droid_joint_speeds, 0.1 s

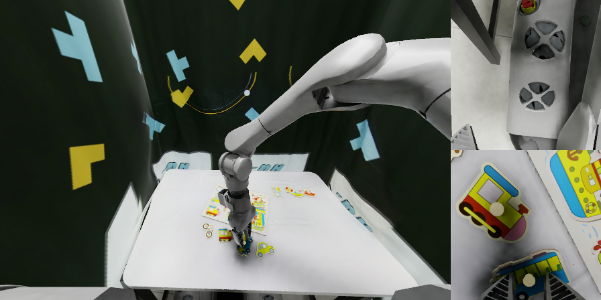R joints 43 -5 -137 -102 162 -46 -34, 166 -56 24, -14 -15 -98, 70 -71 0, 29. L joints 150 2 0 -146 -14 51 10, -117 216 -151, 24 -1 -97, 12 -99 4, 119. Base. Camera -118 24 598, 86 -1 -51, -1 -100 1

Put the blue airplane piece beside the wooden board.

[0.08, -0.06, 0.03, -0.05, 0.02, -0.03, 0.00, 0.75, 0.00, 0.00, 0.00, 0.00, 0.00, 0.00, 0.00, 0.01, 0.000, 0.000, 0.00]
